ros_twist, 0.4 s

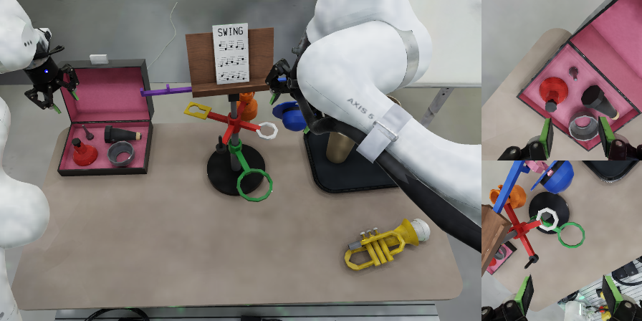R 473 -110 407, 10 19 -98, -66 -72 -21, 87. L 705 493 200, 0 -6 -100, 74 -67 5, 58. Camera -1 -8 982, 54 0 -84, -2 -100 -1

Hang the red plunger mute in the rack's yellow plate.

right_twist: {linear: {x: -0.059, y: 0.118, z: -0.054}, angular: {x: -0.45, y: -0.44, z: 0.36}}
right_gripper: {position: 0.087}
left_twist: {linear: {x: -0.072, y: 0.029, z: -0.080}, angular: {x: -0.17, y: 0.19, z: 0.53}}
left_gripper: {position: 0.058}
